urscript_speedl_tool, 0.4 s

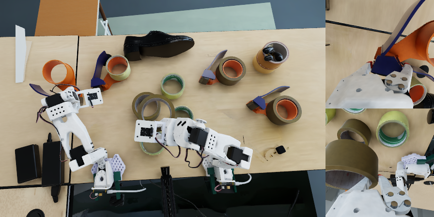R -12 514 72, -57 80 19, -9 17 -98, 8. L -269 580 178, -12 97 22, -24 -24 94, 53. Camera 696, 2 96 26, 100 -2 0

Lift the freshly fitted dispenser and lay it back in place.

speedl(in_tool([-0.006, 0.001, 0.000, -0.02, 0.00, -0.08]), a=5) # right
rq_move(255) # right
speedl(in_tool([-0.037, -0.003, -0.010, -0.05, -0.03, 0.72]), a=5) # left
rq_move(226) # left
